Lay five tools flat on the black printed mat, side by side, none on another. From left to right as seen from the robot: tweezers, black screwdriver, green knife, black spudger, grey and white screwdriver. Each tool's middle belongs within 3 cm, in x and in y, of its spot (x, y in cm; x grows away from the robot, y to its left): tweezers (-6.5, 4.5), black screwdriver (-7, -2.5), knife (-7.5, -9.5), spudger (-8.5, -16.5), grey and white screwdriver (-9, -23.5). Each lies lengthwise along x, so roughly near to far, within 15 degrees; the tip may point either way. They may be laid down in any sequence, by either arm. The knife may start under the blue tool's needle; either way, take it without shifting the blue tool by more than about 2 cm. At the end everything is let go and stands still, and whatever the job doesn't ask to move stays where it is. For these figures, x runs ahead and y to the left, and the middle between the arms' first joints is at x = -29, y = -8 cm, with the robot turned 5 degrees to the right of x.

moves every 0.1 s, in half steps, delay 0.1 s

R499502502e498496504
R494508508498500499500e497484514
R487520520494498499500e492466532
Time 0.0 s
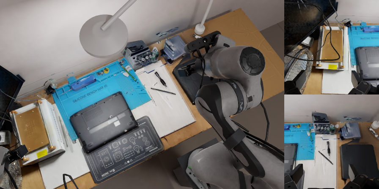C570 R543708358477588541589503545088e597659219 L384710275482589541590498544088e466661150

R478534534490496497500e486442556
R468548549487494495500e477420583
R457562561483494493500e468404612
R451576572479492493500e457394638
R445592580477492492500e445390661
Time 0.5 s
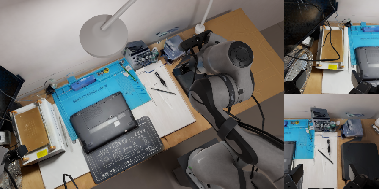C570 R539717363479591535588503547088e594650230 L384710275482589541590498544088e466661150

R442608585475492491500e430394680
R441626587474492489500e419406697
R443644583472490488500e407422709
R446658578473490486500e398442713
R450670571475492487500e391464714
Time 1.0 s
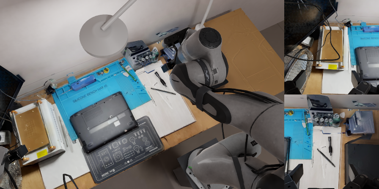C570 R531738373484596521587503549088e584637254 L384710275482589541590498544088e466661150

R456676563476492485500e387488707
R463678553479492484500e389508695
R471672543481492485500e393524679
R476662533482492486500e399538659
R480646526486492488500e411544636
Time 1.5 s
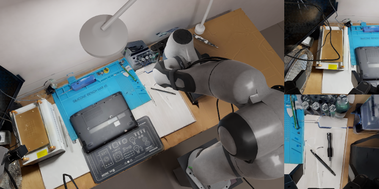C570 R525770379494600507585501553088e567634286 L384710275482589541590498544088e466661150

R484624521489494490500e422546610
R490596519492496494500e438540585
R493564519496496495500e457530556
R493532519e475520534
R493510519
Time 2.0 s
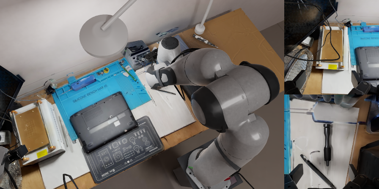C570 R524791379501600499583499556088e555640304 L384710275482589541590498544088e466661150

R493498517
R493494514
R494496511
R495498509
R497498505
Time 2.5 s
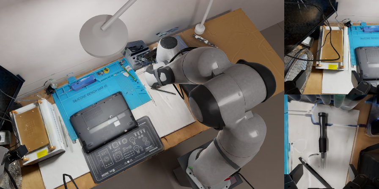C570 R524791381501600500583499556088e554641305 L384710275482589541590498544088e466661150

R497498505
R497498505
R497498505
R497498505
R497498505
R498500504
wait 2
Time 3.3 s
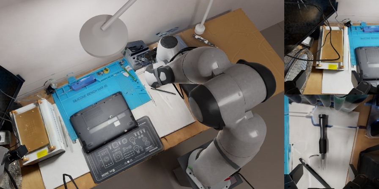C570 R523791381500600500583500556088e554641305 L384710275482589541590498544088e466661150

hold
R486506509510500507460
R474510520521500516460
R466518523527500518460
R468524513527500518462
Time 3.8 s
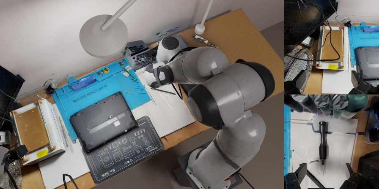C570 R520791385494599508583500556068e553642307 L384710275482589541590498544088e466661150

R477522506520500513471
R490524502511500508480
R497522501505500503489
R502520501
R500516500
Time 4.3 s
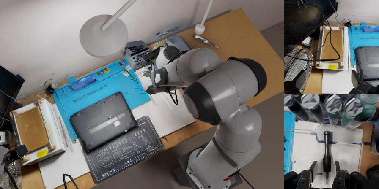C570 R517796387489598517583500556038e551644310 L384710275482589541590498544088e466661150

R497516501
R496518503
R496514503
R496512503
R496510503
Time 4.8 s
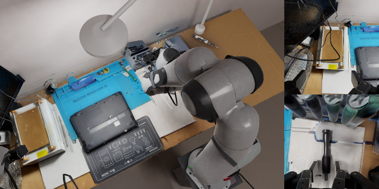C570 R517799386490598517583499556038e550646312 L384710275482589541590498544088e466661150

R496506503
R496504503
R496502503
R496500503
R496500503
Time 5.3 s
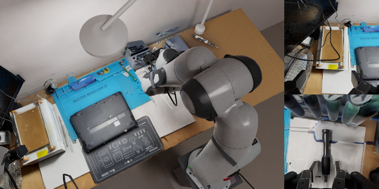C570 R517800387490598517583499556038e549646313 L384710275482589541590498544088e466661150

hold
hold
hold
hold
hold
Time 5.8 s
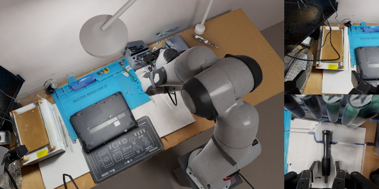C570 R517800387489598517583500556038e550646313 L384710275482589541590498544088e466661150

R500500500500498500462
R500500500500500500462
R500500500500500500465
R500500500500500500474
R500500500500500500483
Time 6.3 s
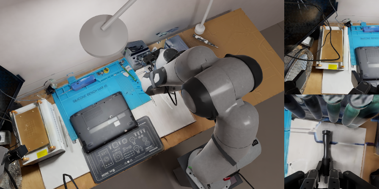C570 R516800387489598517583500556016e550646313 L384710275482589541590498544088e466661150

R500500500500500500484
R500500500500500500484
R500500500500500500484
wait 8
R500482500
R500464500
R497434492
R495404479
R482406448
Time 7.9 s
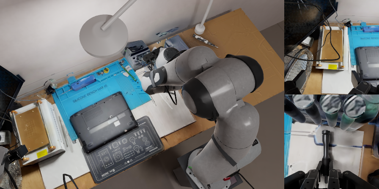C570 R516797389488598518583499556016e551645312 L384710275482589541590498544088e466661150

R474416416
R474438398
R473460387
R475474383
R481482391
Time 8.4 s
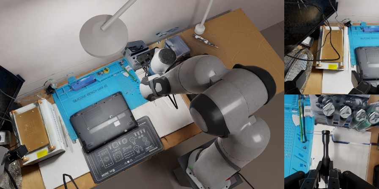C570 R508787377488598518582500557016e553639300 L384710275482589541590498544088e466661150

R480484392
R477484393
R478482400500504500490
R476482399
R472482398
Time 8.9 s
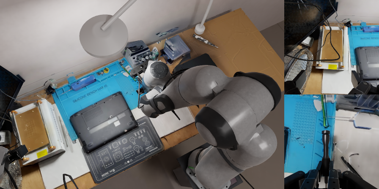C570 R502787363489598516582500557016e555637293 L384710275482589541590498544088e466661150

R473484400
R471484399
R472486398
R474486403502506501490
R474486403
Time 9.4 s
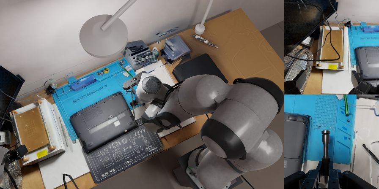C570 R494786347489598516582500557016e556635288 L384710275482589541590498544088e466661150

R475486401
R477486407
R478486405
R478486405
R483488412
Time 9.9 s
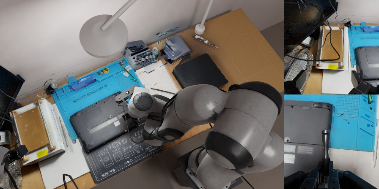C570 R485786329487598516583502556016e556635284 L384710275482589541590498544088e466661150

R484488410
R486488411505504496490
R488488415505504496490
R487488417505504494490
R486488418505504494490
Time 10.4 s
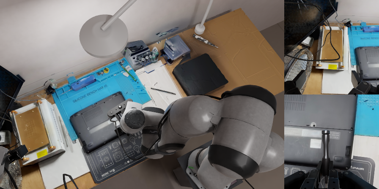C570 R477786312486598514583504556016e555635280 L384710275482589541590498544088e466661150

R487488426505504494490
R481486425507504495490
R478486425507504495490
R478488430507504495490
R476490429507504495490
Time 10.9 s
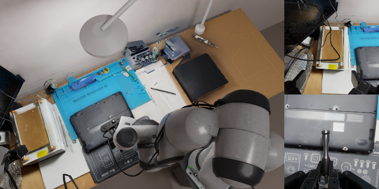C570 R471785296486598514583504555016e553635277 L384710275482589541590498544088e466661150

R474494428507504495490
R475496431507504495490
R474514432507504495490
R476528438506506492490
R480534451505506494490
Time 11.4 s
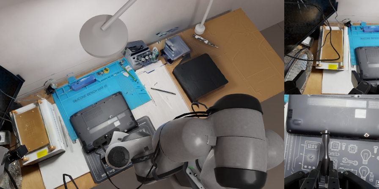C570 R465784283486598515583504555016e551635275 L384710275482589541590498544088e466661150

R487546468505506494490
R494550486505504494490
R499550497507504495490
R502540505507504495490
R502534510506504497490
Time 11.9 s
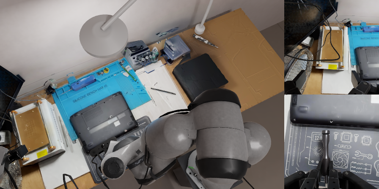C570 R462792276488598514584503554016e541639280 L384710275482589541590498544088e466661150

R502526510508502497490
R503524511508502497490
R503518511507502499490
R503518511507502499490
R503518511507502499490
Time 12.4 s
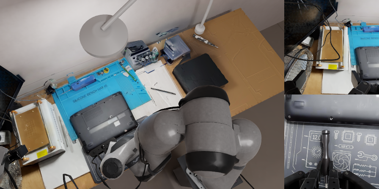C570 R462796276489598514584502554016e536641283 L384710275482589541590498544088e466661150

R504516509507502499490
R504516509507502499490
R504510509506502501490
R504506509506502501490
R504504509506502501490
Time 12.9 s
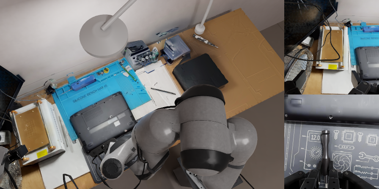C570 R462798276489598515584501554016e534642283 L384710275482589541590498544088e466661150

R505504507506500501490
R505504507506500501490
R505504507
R505504507
R505504507
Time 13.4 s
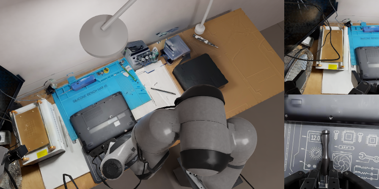C570 R462798276489598515584501554016e534642283 L384710275482589541590498544088e466661150

R505504507
R505502507
R504502505
R504502505
R504500505
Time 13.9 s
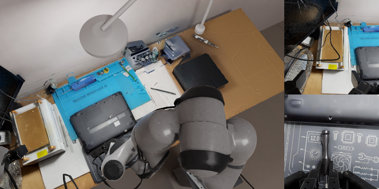C570 R462799276488598517584501554016e534642283 L384710275482589541590498544088e466661150

R504500505
R504500505
R504500505
R504500505
R504500505
R504500505
R503500504
R503500504
R503500504501502498532
R504500502501502498532
R504498502501502498532
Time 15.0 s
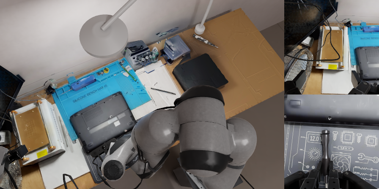C570 R462799277488598517584501554021e534642283 L384710275482589541590498544088e466661150

R502498501501500498523
R500480500500500500514
R501462498500500500505
R507432508500500500479
R516406522501496498479
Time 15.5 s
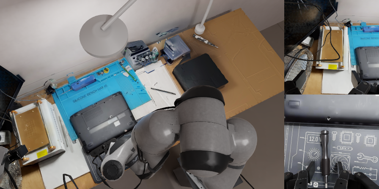C570 R462797276489598516585501552045e537641282 L384710275482589541590498544088e466661150

R538410549501490498482
R560424572502482496492
R571446580502480496500
R575466585501478498500
R574476584500478500500
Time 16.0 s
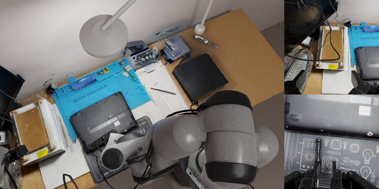C570 R466787284491599515581499558027e548636277 L384710275482589541590498544088e466661150

R565482579499480502500
R562484580497480501500
R561482582497480501500
R556482579496480503500
R556482579498480504500
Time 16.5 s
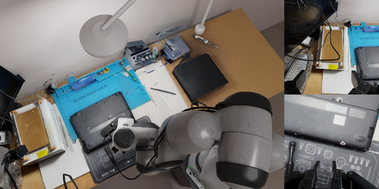C570 R478786299494599512574497567027e555634276 L384710275482589541590498544088e466661150

R556484579498478504500
R554484573498480504500
R556484574498480504500
R556484574498480504500
R553484571498480504500
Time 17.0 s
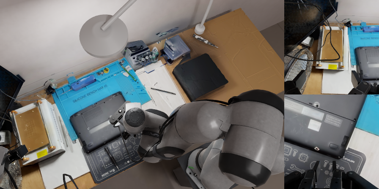C570 R488786315495599509565497576027e560634278 L384710275482589541590498544088e466661150

R556484574498480504500
R558484575497480501500
R557484573497480501500
R560484574497480501500
R559484576496480500500
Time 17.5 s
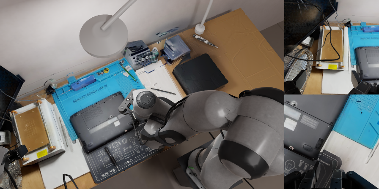C570 R498786328495600507555497583027e563633281 L384710275482589541590498544088e466661150

R554482573496482500500
R552482577496482498500
R551482579496480498500
R549484575496480498500
R551488579494480499500
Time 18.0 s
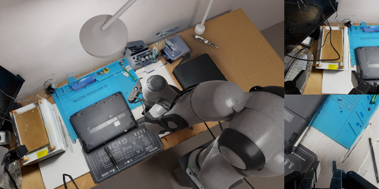C570 R508785342497600505545497589027e565633283 L384710275482589541590498544088e466661150

R552490581495480497500
R549494580495480497500
R549498582495480497500
R549502582495480497500
R545504578494480499500
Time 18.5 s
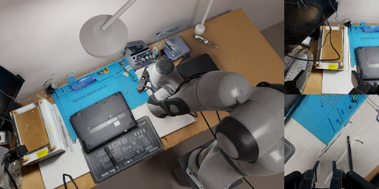C570 R519784355499600503534498594027e564634287 L384710275482589541590498544088e466661150

R539518568494484499500
R529526556496486500500
R522532545496488500500
R512526533497492501500
R506524528
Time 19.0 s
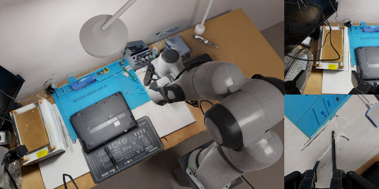C570 R525787363501600500527500596027e560636292 L384710275482589541590498544088e466661150

R503522524
R501520523
R500518522502498505500
R498518521503498506500
R496518521503498506500
